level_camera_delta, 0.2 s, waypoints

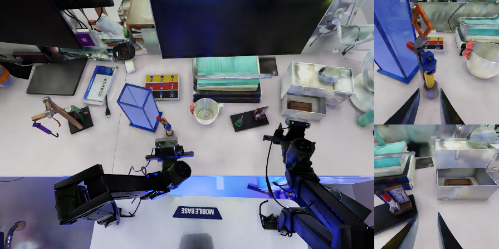R 336 780 311, 15 40 90, 99 1 -17, 27. L -97 795 270, -7 30 95, 100 -1 8, 29. Camera 866, -4 92 38, 100 4 0

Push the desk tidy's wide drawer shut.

R556513519500498499501 L498501499500500502501
